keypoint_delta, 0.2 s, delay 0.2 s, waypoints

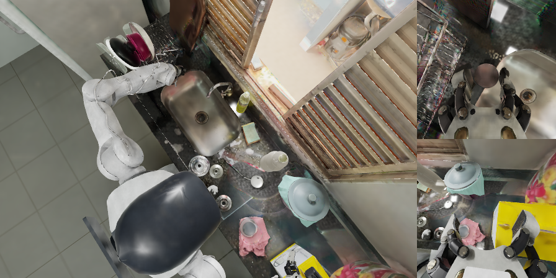R 367 917 -307, 63 56 54, 65 1 -76, 120. L -164 1172 635, 20 79 57, 90 8 -43, 57. Camera 1222, 0 98 19, 100 0 0

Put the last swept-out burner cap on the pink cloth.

R500500500500500500500500500 L478475397493497490577504472
